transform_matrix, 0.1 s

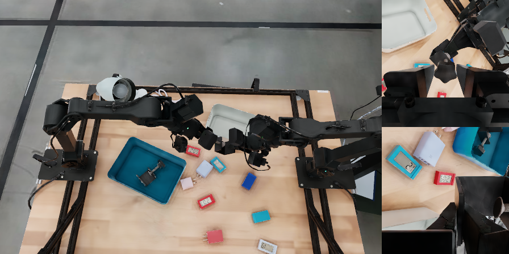R 31 -120 176, 6 69 -73, 0 73 69, 4. L 37 -41 242, -2 -71 -71, -65 -53 54, 34. Camera -302 10 1039, 42 2 -91, 3 -100 0
right matrix: -0.998 -0.003 0.062 0.031 0.040 0.727 0.686 -0.120 -0.047 0.687 -0.725 0.176; gripper: 0.004
left matrix: 0.757 -0.654 -0.015 0.037 -0.469 -0.527 -0.709 -0.041 0.455 0.544 -0.705 0.242; gripper: 0.034

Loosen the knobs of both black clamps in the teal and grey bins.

right matrix: -0.990 0.006 0.143 0.031 0.103 0.726 0.680 -0.120 -0.100 0.688 -0.719 0.175; gripper: 0.000
left matrix: 0.999 -0.005 -0.032 0.038 -0.026 -0.698 -0.715 -0.041 -0.019 0.716 -0.698 0.243; gripper: 0.022
